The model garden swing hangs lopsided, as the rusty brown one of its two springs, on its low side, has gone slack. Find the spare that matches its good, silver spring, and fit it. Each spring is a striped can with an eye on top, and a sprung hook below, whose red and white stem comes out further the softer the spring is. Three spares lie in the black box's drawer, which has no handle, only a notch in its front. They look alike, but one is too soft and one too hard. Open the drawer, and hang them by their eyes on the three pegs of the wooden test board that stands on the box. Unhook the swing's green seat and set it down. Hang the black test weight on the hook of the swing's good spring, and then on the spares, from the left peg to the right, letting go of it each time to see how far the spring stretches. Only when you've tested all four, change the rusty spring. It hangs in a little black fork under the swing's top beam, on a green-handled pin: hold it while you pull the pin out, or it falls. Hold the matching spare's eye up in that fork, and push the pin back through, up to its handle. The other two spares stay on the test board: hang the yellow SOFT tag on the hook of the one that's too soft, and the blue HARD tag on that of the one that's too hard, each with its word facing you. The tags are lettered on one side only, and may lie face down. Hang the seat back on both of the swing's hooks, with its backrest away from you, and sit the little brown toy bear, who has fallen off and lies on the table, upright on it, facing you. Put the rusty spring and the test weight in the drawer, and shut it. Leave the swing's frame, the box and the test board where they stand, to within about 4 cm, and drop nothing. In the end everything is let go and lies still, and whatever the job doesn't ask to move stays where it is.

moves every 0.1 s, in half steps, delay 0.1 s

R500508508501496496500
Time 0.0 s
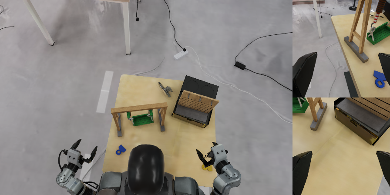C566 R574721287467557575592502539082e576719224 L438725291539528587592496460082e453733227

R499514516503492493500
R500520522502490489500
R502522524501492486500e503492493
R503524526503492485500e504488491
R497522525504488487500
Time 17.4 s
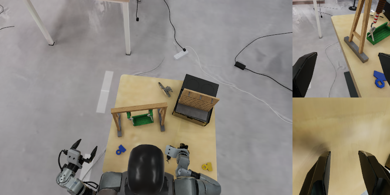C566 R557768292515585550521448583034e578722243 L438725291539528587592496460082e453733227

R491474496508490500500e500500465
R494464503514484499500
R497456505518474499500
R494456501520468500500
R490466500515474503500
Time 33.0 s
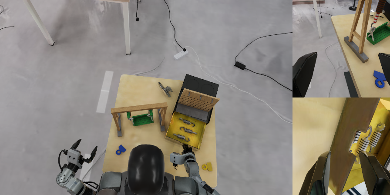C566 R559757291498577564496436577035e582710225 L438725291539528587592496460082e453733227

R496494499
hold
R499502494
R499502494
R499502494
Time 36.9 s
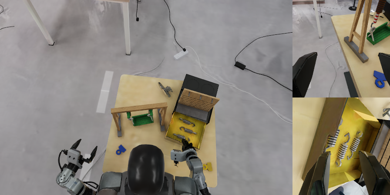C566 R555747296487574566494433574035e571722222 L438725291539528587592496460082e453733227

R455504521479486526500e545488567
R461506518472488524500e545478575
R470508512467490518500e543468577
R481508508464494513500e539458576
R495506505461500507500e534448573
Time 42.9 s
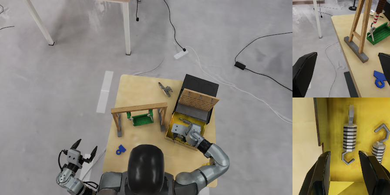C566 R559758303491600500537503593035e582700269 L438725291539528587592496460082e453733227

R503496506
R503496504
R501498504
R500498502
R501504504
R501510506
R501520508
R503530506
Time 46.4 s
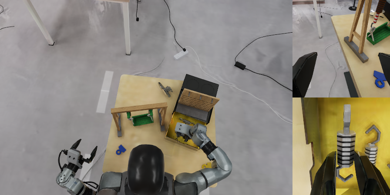C566 R560758306479598506537502593020e584700264 L438725291539528587592496460082e453733227

R492464500504500511490
R494462499502500510490
R494472499501500508490
R494484501
R494492501
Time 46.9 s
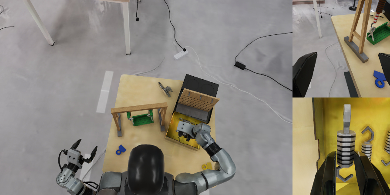C566 R559751305474596509537502593020e586697262 L438725291539528587592496460082e453733227

R498496500
R498496500
R498496500
R498496500
R498496500
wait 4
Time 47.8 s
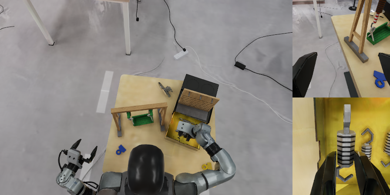C566 R559751305473596509536502593020e586697262 L438725291539528587592496460082e453733227

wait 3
R499498504504498499490
R497496507508496500490
R491492516520490498490
R484488523528486499490
R479484526535482500490
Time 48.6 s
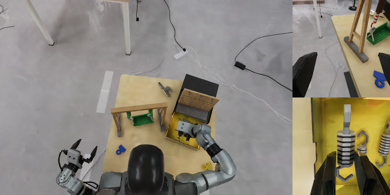C566 R558750307472595515534495594020e586696261 L438725291539528587592496460082e453733227

R479484528538482499490
R484486523530486498490
R482484524534486498490
R482482526540486497490
R485486519530488496490
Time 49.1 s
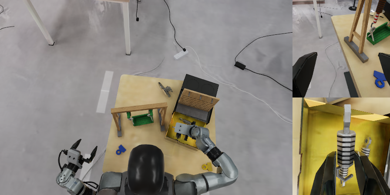C566 R555748312471589534524473593020e587696258 L438725291539528587592496460082e453733227

R481482520534488498490
R481482520538488497490
R477480517546486497490
R473476519550486497490
R472478513550486497490
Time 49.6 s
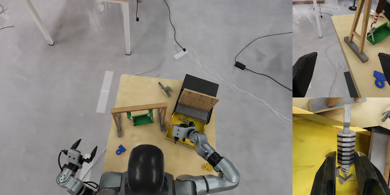C566 R552745316469578555517448584020e588697253 L438725291539528587592496460082e453733227

R471476509551486499490
R472478503551488499490
R470478502551488499490
R469478498550488497490
R468478494548490497490
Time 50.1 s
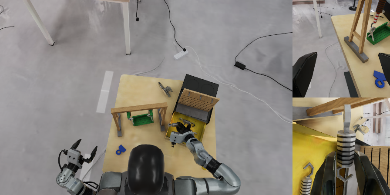C566 R548742319467554577510420560020e589699248 L438725291539528587592496460082e453733227

R468478490548490497490
R470478489548490497490
R471480485548490495490
R471480485548490495490
R472482481546490495490
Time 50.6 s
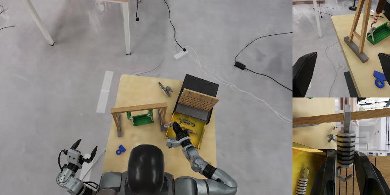C566 R543737319463524590505404527020e587705245 L438725291539528587592496460082e453733227

R471482477546492495490
R470486473544492494490
R470488469544492494490
R477494474529492494490
R477496474526492495490
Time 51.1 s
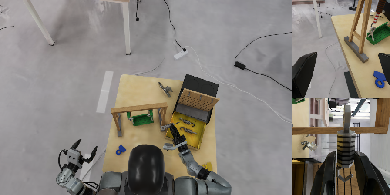C566 R538733317459495591500400494020e585713244 L438725291539528587592496460082e453733227

R477494474526494497490
R476496472526494499490
R481498475520494498490
R481500475516494499490
R481498475516494499490
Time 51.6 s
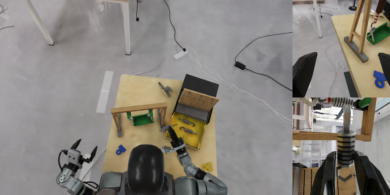C566 R536731314456480588497403476020e582717243 L438725291539528587592496460082e453733227

R481498475516494499490
R481500475516496499490
R481500477514496499490
R481500477512496500490
R484500479510494500490
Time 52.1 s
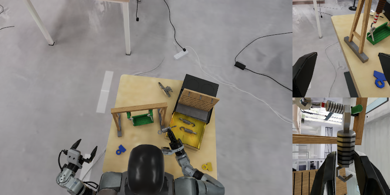C566 R534730312455470584495407464020e580719242 L438725291539528587592496460082e453733227

R484500479508494500490
R484502481508496500490
R482500481509496502490
R484502481509496502490
R484500479508494500490
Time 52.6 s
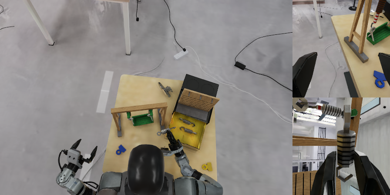C566 R533730310454464581493410457020e579721242 L438725291539528587592496460082e453733227

R484500481508494500490
R482498479509494502490
R485500483505496503490
R485500483504496501490
R485500483506494501490
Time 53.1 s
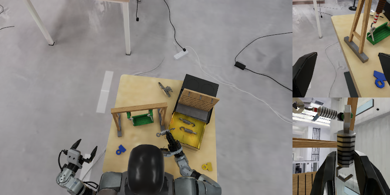C566 R532730309452460578493413451020e578722242 L438725291539528587592496460082e453733227

R482500481509494502490
R485500483505494503490
R487500484
R487500486
R487500486
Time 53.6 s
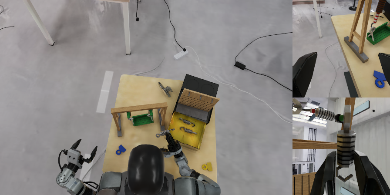C566 R532730308452457576493415448020e577723242 L438725291539528587592496460082e453733227

R487500486
R487500486
R487500486
R490500490
R495500493
R497500496
hold
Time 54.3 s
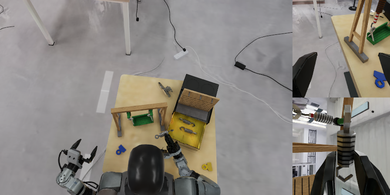C566 R530730307451457576494415448020e577723242 L438725291539528587592496460082e453734227

hold
L502500500500500500460
L504500501500500500460
L504500501500500500460
L504500499500500500479e500494488
L502500500500500500491e500494488
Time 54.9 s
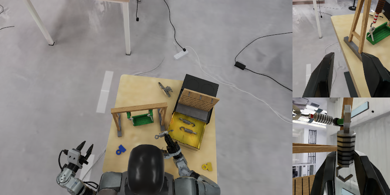C566 R530730306451457576495415448020e577723242 L438725291539529587592496460032e454733227

L504500501
hold
hold
hold
hold
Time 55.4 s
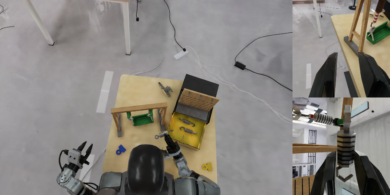C566 R530730306451457576495415448020e577723242 L438725291539529587592496460027e454733226

L504500501502502498500e498500500
L512502510502506491500e499502504
L526504520503512485500e497502507
L542506529504518479500e496504511
L560506536505524473500e497506515
L575508541506530466500e497508519
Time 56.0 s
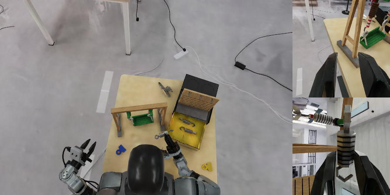C566 R530730306451457576495415448020e577723242 L443726295548523585588488453027e453733227

L587508543503534461500e496508523
L599506540502536457500e497508525
L609506536497538452500e497508525
L615504529495540450500e499508527
L620504522488542449500e499508529
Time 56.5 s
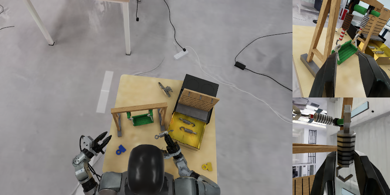C566 R530730306451457576495415448020e577723242 L463728304571503570566464434027e453735232

L625504513484542450500e501508528
L625504503479540451500e501508526
L621506493475538454500e502506524
L617506484472538460500e502506524
L610506477471536465500e502506524
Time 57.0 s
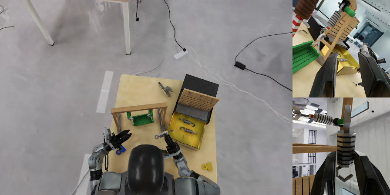C566 R530730306451457576495415448020e577723242 L489730306586483548528436428027e453737237

L601506473470534469500e504506522
L590508469471532475500e504504520
L578508469474528480500e503504518
L563506470479524486500e503502514
L546504475484518489500e502502510
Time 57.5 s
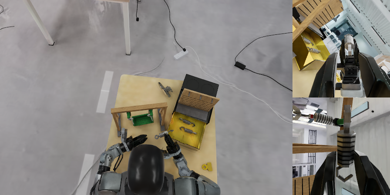C566 R530730306451457576495415448020e577723242 L509733301591475533499419441027e454738241

L530500484491512494500e501502508
L517496491495506495500e501502506
L509494496
L504492499
L504494499
